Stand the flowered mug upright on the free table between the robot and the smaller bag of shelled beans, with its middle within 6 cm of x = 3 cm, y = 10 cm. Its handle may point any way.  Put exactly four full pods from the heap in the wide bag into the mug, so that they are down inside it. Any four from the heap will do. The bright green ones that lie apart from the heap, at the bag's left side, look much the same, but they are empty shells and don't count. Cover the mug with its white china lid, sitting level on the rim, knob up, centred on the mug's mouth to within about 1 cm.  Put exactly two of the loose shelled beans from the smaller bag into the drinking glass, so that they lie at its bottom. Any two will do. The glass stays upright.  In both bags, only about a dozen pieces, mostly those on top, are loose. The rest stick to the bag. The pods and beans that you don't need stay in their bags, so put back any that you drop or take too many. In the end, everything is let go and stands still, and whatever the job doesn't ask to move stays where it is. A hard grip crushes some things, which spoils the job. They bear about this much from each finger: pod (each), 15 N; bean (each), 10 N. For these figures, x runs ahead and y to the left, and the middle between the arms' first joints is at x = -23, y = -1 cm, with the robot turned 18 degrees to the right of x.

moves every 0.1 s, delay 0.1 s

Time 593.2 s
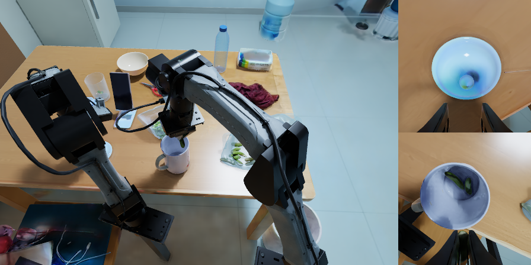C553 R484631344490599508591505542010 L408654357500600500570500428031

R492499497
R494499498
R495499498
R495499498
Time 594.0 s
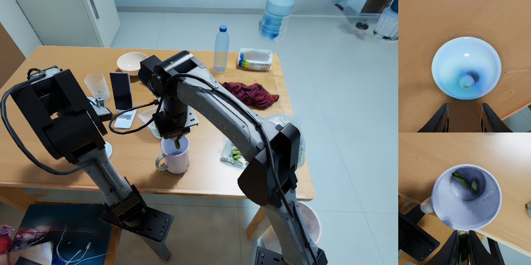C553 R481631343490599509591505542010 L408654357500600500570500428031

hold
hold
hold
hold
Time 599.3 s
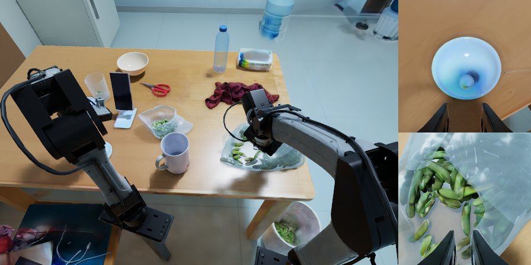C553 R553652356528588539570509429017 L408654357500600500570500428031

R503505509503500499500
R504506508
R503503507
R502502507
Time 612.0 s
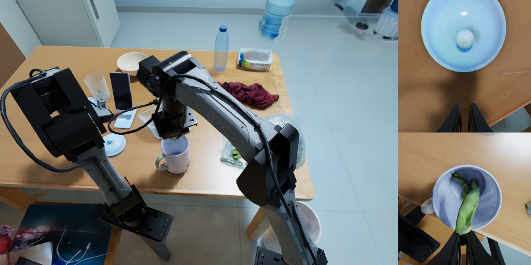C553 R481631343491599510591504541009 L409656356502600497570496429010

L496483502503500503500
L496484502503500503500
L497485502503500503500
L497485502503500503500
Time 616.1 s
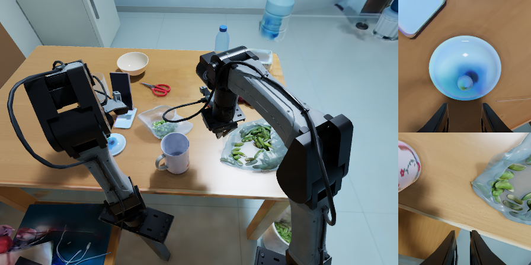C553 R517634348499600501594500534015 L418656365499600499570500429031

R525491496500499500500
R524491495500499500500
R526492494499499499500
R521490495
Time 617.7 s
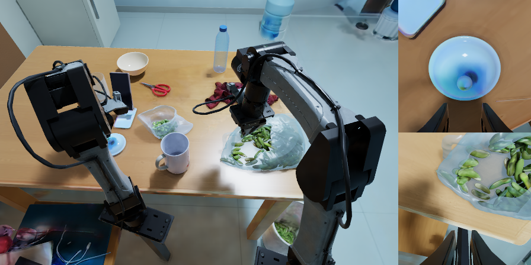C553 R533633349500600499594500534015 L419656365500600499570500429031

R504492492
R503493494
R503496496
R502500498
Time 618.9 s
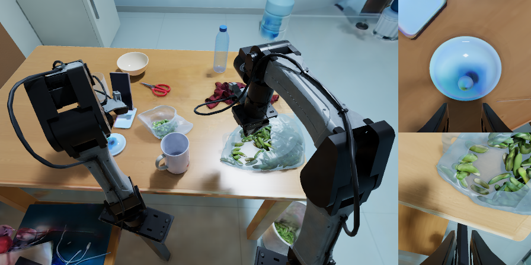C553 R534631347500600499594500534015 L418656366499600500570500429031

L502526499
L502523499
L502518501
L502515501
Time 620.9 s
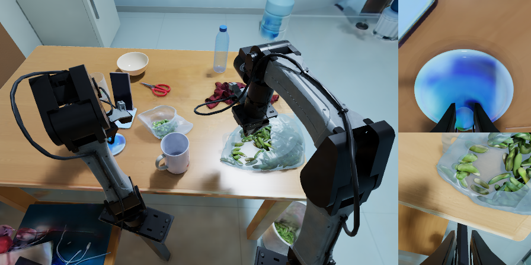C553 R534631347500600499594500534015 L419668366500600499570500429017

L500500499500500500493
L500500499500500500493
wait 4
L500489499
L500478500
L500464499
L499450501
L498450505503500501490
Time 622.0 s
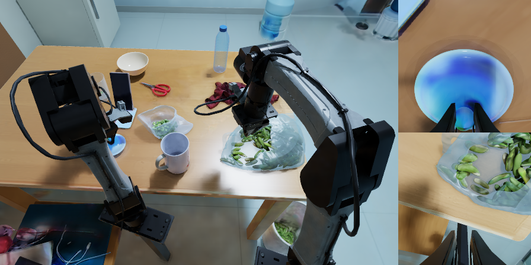C553 R534631347500600499594500534015 L419663365501600497570497429017

L498457503503500501490
L500470499
L501478498
L500480500
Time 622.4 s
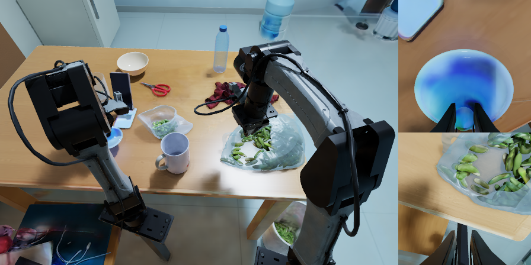C553 R534631347500600499594500534015 L420656365501600497570497429017

L498479503503500502490
L497480505504500502490
L497481506504500502490
L497482506504500502490
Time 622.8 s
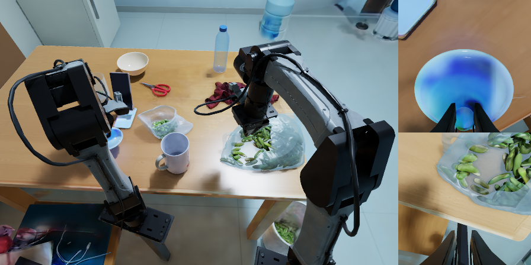C553 R534631347500600499594500534015 L420656364502600495570495429017

L497482506504500502490
L497483505505500502490
L497485505504500502490
L499490502
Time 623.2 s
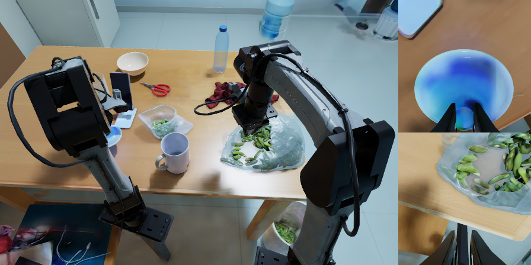C553 R534631347500600499594500534015 L419652365500600499570499429017

L499496501
hold
hold
hold
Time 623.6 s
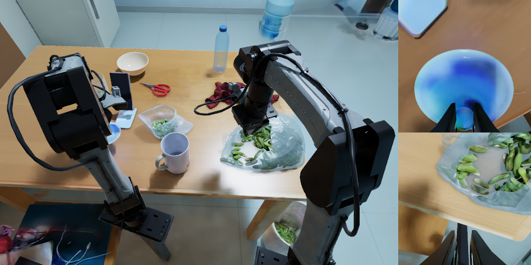C553 R534631347501600499594500534015 L419651366500600499570499429017

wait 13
L510495496500504500490
L520489492500508500490
L529482486500512500490
L536477481499514500490
L537476478498514500490
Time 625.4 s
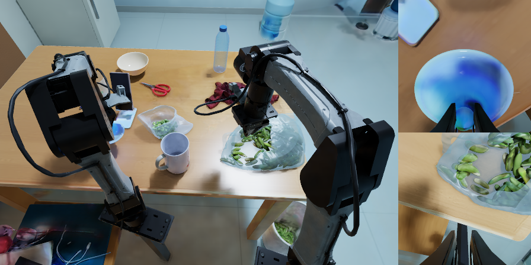C553 R534631347501600499594500534015 L426646365499600502563502422017

L537478476497514499490
L536480475496514499490
L535481474496514499490
L536482474496514499490
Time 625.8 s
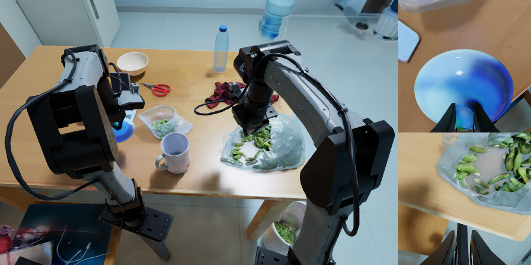C553 R534631347501600499594500534015 L437639361499600503550503413017

L536483474496514499490
L536485474496514500490
L536486474496513500490
L536489475497512500490
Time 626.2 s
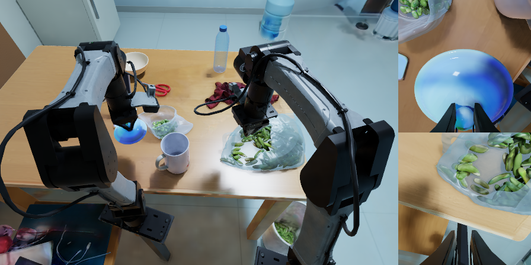C553 R534631347501600499594500534015 L450633355500600502533502406017

L533492476497510500490
L523495480497506500490
L518498482497503500490
L515500484497502500490
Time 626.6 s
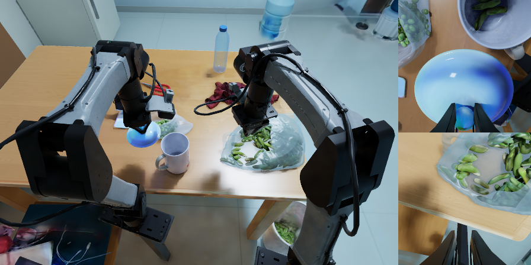C553 R534631347501600499594500534015 L459631350500600502520502402017

L515500485497502501490
L514500487498503501490
L509501489
L506501490
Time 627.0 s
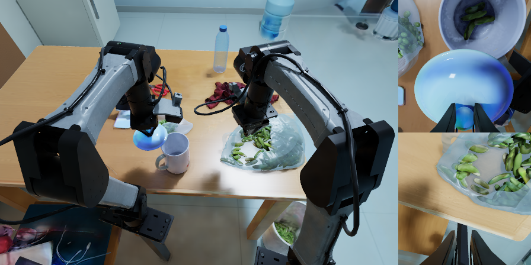C553 R534631347501600499594500534015 L464630348500600501515501401017

L505501490
L505501490498498501490
L503501491498498501490
L502501491498497501490
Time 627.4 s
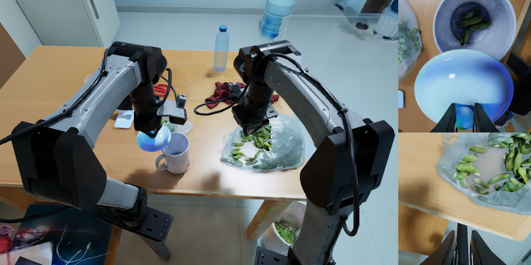C553 R534631347501600499594500534015 L467630347500600501515501401017

L502501492498497501490
L502501492
L501501493
L500501493
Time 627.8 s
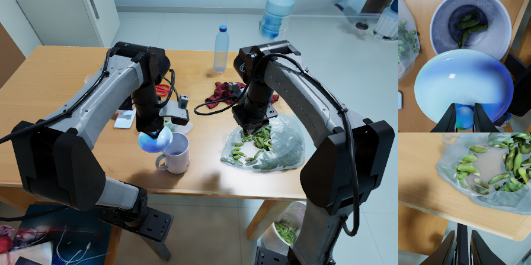C553 R534631347501600499594500534015 L468630346500600501515501401017

L499501494
L498501494
L498501494
L498501494
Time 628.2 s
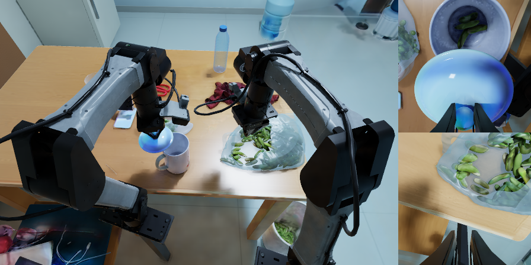C553 R534631347501600499594500534015 L468630346500600501516501401017

L498501495
L499501496
L499500498
hold
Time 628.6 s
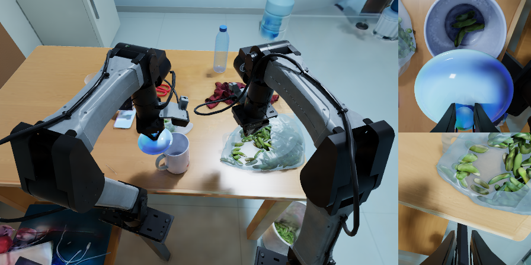C553 R534631347501600499594500534015 L468630345500600500517500401017

hold
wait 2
L510503503503500498490
L519505505505500496490
L519505506505500496490
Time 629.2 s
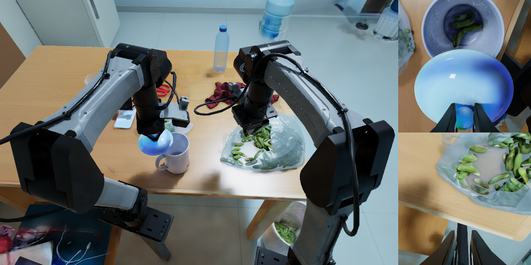C553 R534631347501600499594500534015 L469631344500600500516500401017

L520504508505499495490
L520503510505498495490
L521504509505498495490
L520504508505498495490
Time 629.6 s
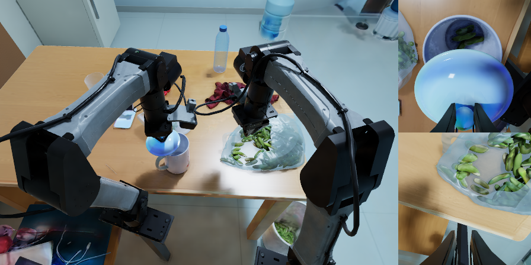C553 R534631347501600499594500534015 L475632345502600504516504401017

L515503507504498495490
L513502507503498496490
L513501507502499496490
L514501507502499497490
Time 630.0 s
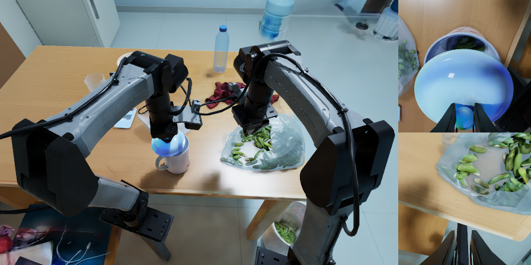C553 R534631347501600499594500534015 L477633345504600506517505402017

L513502507501500497490
L512502507
L511503507
L510502507
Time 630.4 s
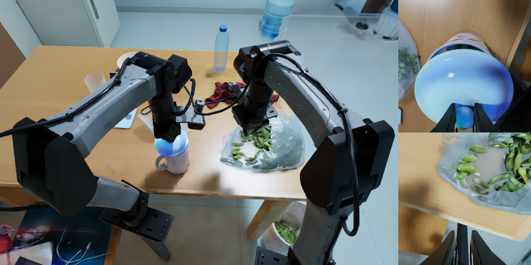C553 R534631347501600499594500534015 L479633345504600506517505402017

L509502507
L507501507
L507501507
L507501506
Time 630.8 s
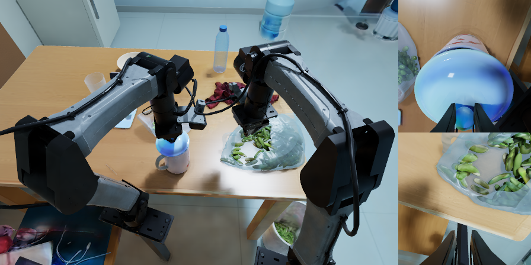C553 R534631347501600499594500534015 L480633345504600506517505402017

L507501506
L506500506
L504499504
L503498503
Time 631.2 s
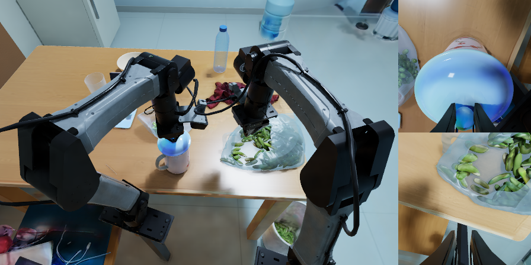C553 R534631347501600499594500534015 L481634346505600506517505402017

L502497502
L501497501
hold
hold
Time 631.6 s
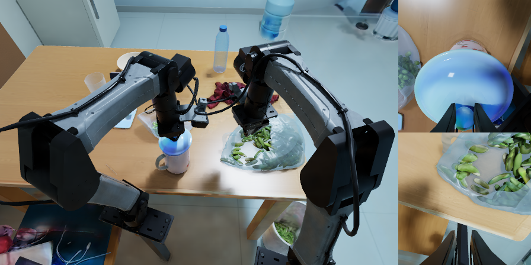C553 R534631347501600499594500534015 L482634347506600507517506402017

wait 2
L499502500501500500490
L498504500
L498506499
L497507498
L495508496
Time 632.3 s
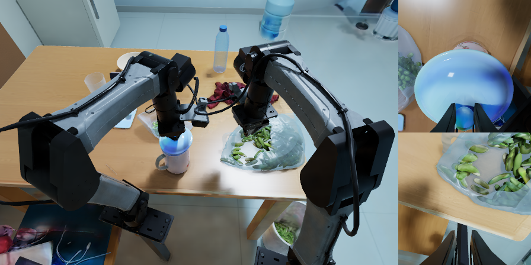C553 R534631347501600499594500534015 L482634347507599508517506402017

L495506494
L495505494500500501490
L495504494499500501490
L495506495497500503490
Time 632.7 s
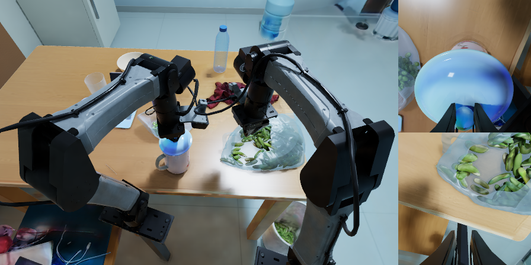C553 R534631347501600499594500534015 L482635347507600507517506402017

L495507495495500504490
L495507496493500505490
L496507497493500505490
L497504498494500504490
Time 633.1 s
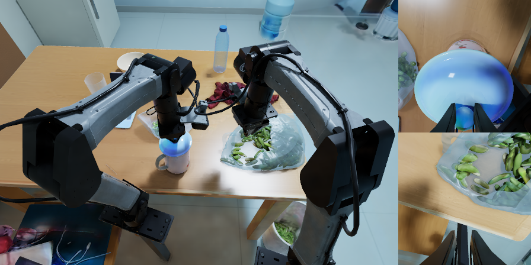C553 R534631347501600499594500534015 L482637347504600503517502401017

L497502498496500503490
L497501498497500502490
L496501497
L496501497498500502517
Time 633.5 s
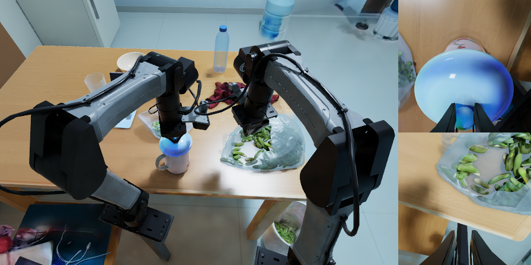C553 R534631347501600499594500534015 L482637347503600501517500401017

L497500497499500502517
L497501497499500502513
L496501498
L497501498
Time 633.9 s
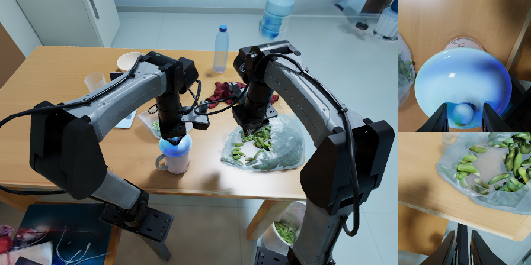C553 R534631347501600499594500534015 L482637347503600500517499401033

L497501499
L497489499
L498477500
L487469498502500500500
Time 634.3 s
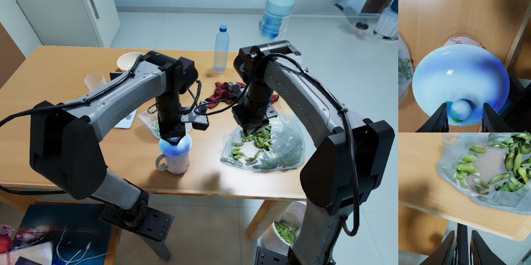C553 R534631347501600499594500534015 L481634347502600500517500401033

L476468495504500500500
L471478490
L475483490503501501500
L482489493503503500500
